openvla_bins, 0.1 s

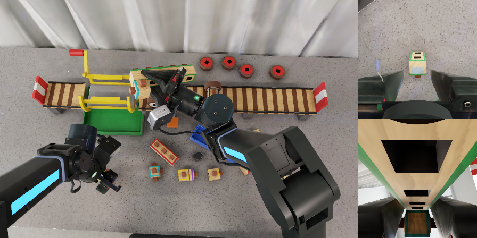R -80 -97 617, -88 -48 2, -26 51 82, 31. L -224 163 749, 1 34 94, -84 -51 20, 45. Camera 845, -1 -33 -94

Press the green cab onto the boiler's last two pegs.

128 128 128 128 128 128 1 127 129 133 129 128 128 141
